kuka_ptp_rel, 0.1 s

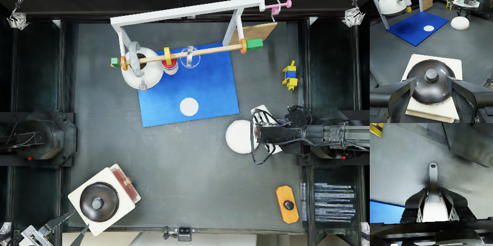R joints -4 -1 51 -10 55 162, 37 -275 12, 14 -28 -95, -92 -38 -2, 30. L joints -81 6 20 45 103 -134, -221 285 185, 61 -60 -52, -70 -71 -1, 46. Camera 3 -10 870, 6 1 -100, 0 -100 -1

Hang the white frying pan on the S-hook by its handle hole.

R: PTP_REL {A1 -0.02, A2 -0.50, A3 -0.20, A4 0.05, A5 0.48, A6 -0.20}
R: GRIP(13.8)
L: GRIP(46.9)
